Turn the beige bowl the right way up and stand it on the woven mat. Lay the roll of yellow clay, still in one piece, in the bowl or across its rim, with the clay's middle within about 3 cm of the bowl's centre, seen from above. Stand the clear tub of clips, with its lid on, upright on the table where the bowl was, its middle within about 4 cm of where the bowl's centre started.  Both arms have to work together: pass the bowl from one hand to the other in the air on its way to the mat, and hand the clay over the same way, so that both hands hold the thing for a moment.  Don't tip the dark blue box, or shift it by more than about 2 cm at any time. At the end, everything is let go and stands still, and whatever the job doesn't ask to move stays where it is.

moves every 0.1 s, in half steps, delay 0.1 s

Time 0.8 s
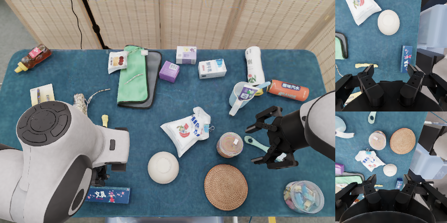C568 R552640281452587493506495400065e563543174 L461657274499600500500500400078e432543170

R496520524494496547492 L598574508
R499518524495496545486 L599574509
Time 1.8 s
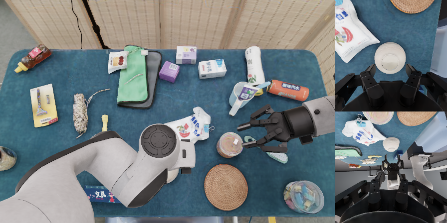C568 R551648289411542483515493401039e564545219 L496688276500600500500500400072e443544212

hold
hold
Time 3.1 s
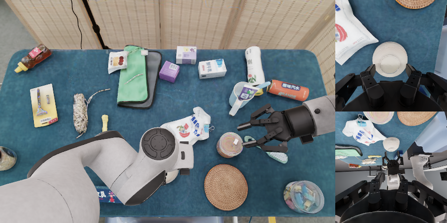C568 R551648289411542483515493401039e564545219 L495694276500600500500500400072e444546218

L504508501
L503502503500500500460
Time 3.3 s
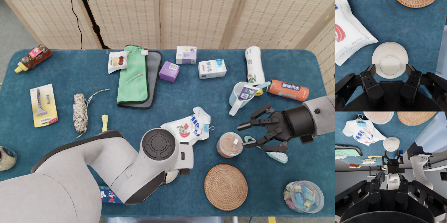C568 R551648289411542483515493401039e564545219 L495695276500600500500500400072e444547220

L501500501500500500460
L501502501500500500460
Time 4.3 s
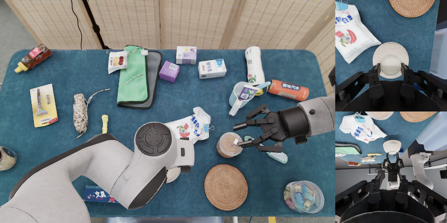C568 R547649289409537483516493401039e563546222 L496684276507600500501500400048e443543208

R468504508499500513500 L501452490502502443490e482490433
R463508506500498514500 L510450490501502438490e476492447
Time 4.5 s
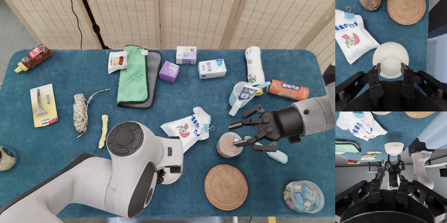C568 R544649290407534483516494401039e562547224 L496680275521598500501499400048e441542201

R462508508502498516500 L508448488501500432490e471494453
R458508509500498517500 L507446493503500431490e468494461
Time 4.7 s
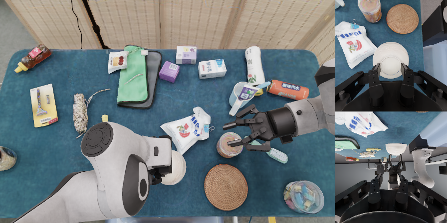C568 R540650290406529482517495402039e562548227 L496676274539592499501499400048e439541197

R456506511499500518500 L507448496504500435490
R458510509499500518500 L503460503503500442490
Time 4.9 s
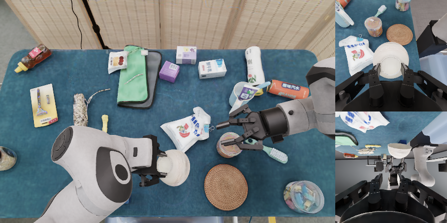C568 R536651291405523481518495402039e561550230 L497671273560580499501499400048e436541193

R458508509500498517500 L503466508503500448490
R463506509500498517500 L503466517503500445490
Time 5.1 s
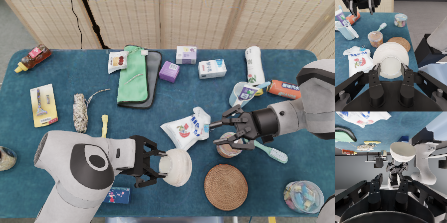C568 R531652292403517481519496402039e560552234 L498667273575566500500499400048e434541194

R466504509502500516500 L500468517502500446490
R472506506500500514500 L502468518502500446490
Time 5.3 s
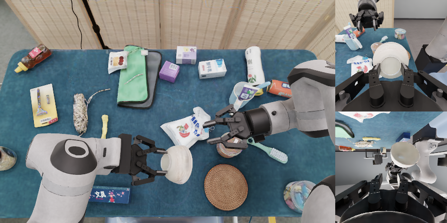C568 R527653293403512480520497402039e559554238 L498663274587550500500499400048e433541199

R472504506500500511500 L500468520503500448490
R476502508500500511500 L503470517502500452490
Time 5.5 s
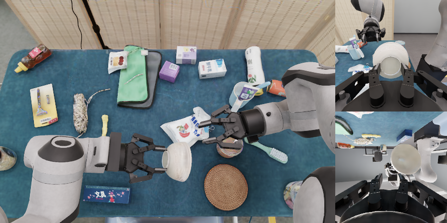C568 R524654293402507479521498402039e558556240 L498660276595532500500499400048e433542207

R479502508500500511500 L502474518503498456490
R485502505500500508500 L502478516503498465490
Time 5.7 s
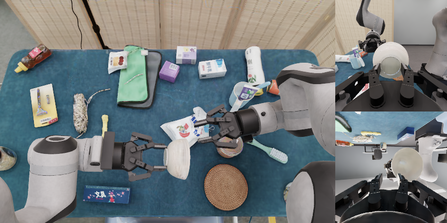C568 R521654294402504479521499402039e557557242 L498657277599515500500499400048e432544216

R485502505500500506500 L500482511501500473490
R492498503 L499488507501500487490
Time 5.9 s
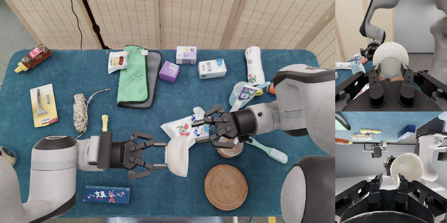C568 R519655294402502479521499402039e557558244 L498655278600504500500499400048e432547222

R497498503 L497492506
L499496501
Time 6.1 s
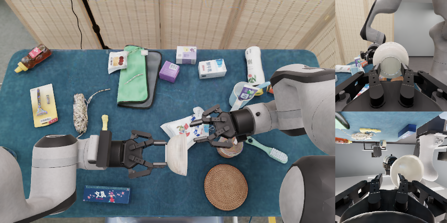C568 R519655294402501478522499402039e557558244 L498655279600500500500499400048e431548225

hold
hold
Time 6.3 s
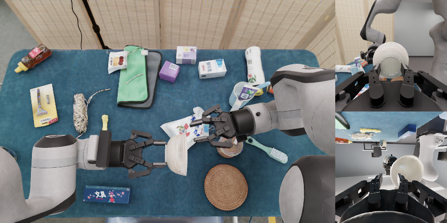C568 R519655294402501478522499402039e557559244 L498654279600500500500499400048e431548225

hold
hold
hold
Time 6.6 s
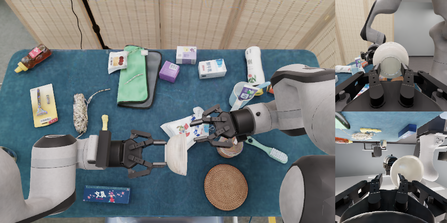C568 R519655294402501479521499402039e557559244 L498654279600500500500499400048e431547224

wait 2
R476498493501500501494
R450496486501500501494
R442498483500500500493
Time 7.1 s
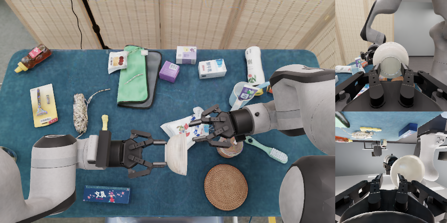C568 R516654294402500479521500402035e556558243 L498654279600500500500500400048e431547224

R454498487
R483498495499502499469
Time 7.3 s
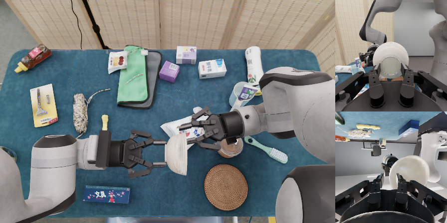C568 R510654292402500478522500402031e555557242 L498654279600500500500500400048e431547224

R497500497499502499470
R500500500499500499474
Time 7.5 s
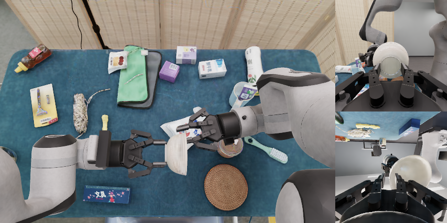C568 R508654291402500479521500402022e554556241 L498654279600500500500500400048e431547224

R500498500500500500483
R500500500500500500492
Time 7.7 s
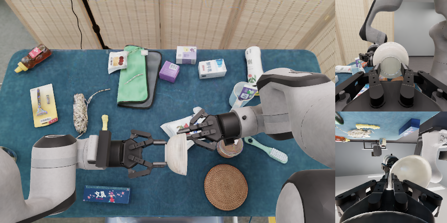C568 R508654291402500479521500402007e554556241 L498654279600500500500500400048e431547224

hold
hold
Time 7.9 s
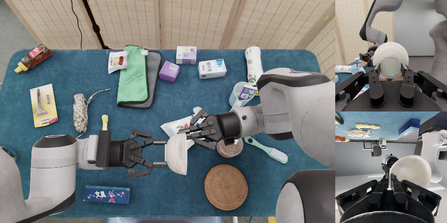C568 R508654291402500479521500402005e554556241 L498654279600500500500500400048e431547224

hold
L499500499500500500520
L499500499500500500520
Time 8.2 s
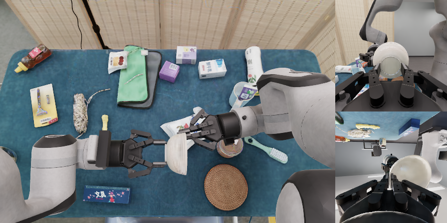C568 R508654291402500479521500402005e554556241 L498654279600500500500500400048e431547224

L499500499500500500520
L499500501500500500513
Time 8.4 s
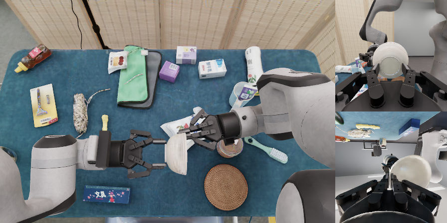C568 R508654291402500479521500402005e554556241 L498654279600500500500499400059e431547224

R518500498500500497496 L470502505499498501505
R540504496501500493496 L444504507497496503500
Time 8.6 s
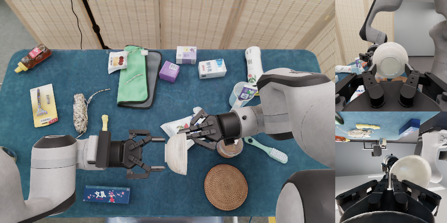C568 R509654291402500479521500402005e555556241 L497654279600500501501499400068e431547224

R546512489501500482496 L431508523486486514500
R538516486499498472496 L444512532478476523500
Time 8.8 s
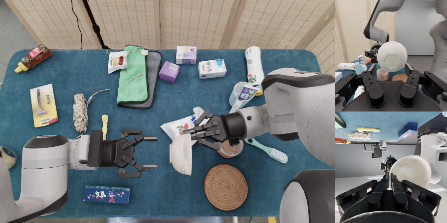C568 R514655291402504479521499402005e555555240 L490655281600503504504497400068e429547223

R525522480499498463496 L461514540474472530493
R526524478501498462496 L463516542471470528493
